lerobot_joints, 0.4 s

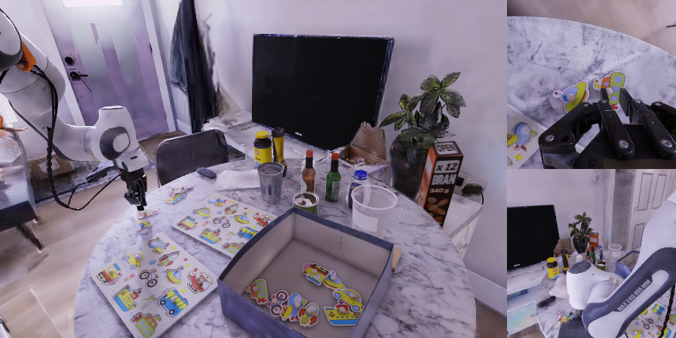R joints 52 48 -13 -99 15 146 81, 499 418 40, -1 0 -100, 78 63 -1, 23. Camera 147 -421 599, 66 58 -48, 64 -77 -6
{"j1.pos": 51.9, "j2.pos": 47.9, "j3.pos": -13.0, "j4.pos": -99.4, "j5.pos": 15.1, "j6.pos": 145.7, "j7.pos": 81.2, "grip.pos": 26}

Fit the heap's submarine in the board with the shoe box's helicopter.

{"j1.pos": 52.3, "j2.pos": 50.2, "j3.pos": -13.1, "j4.pos": -98.7, "j5.pos": 15.1, "j6.pos": 147.6, "j7.pos": 81.7, "grip.pos": 26}
